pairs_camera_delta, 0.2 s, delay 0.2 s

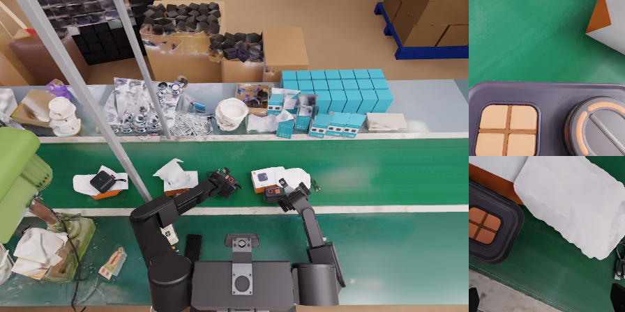R 270 184 1335, 4 -2 100, 80 -60 -5, 99. L -32 138 1436, 53 -7 85, 71 58 -40, 89. Camera 1330, -3 -54 -84

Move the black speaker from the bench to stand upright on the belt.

R: position x=-2 y=+2 z=+1 | L: position x=-1 y=+1 z=-1 grip=+11
